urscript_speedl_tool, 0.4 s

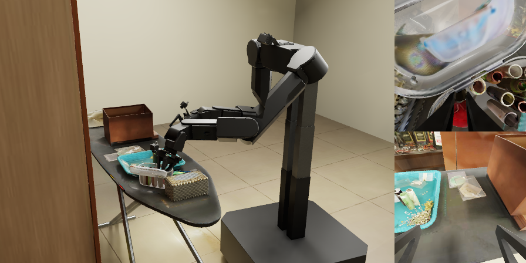R -113 716 2008, -88 36 -30, -32 2 95, 99. L -147 761 1589, -37 86 -36, -71 -2 70, 15. Camera 823, 0 34 94, 100 0 0

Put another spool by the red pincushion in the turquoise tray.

speedl(in_tool([0.000, 0.000, 0.000, 0.00, 0.00, 0.00]), a=5) # right
rq_move(2) # right
speedl(in_tool([0.026, 0.012, -0.089, -0.12, 0.05, 0.11]), a=5) # left
rq_move(229) # left
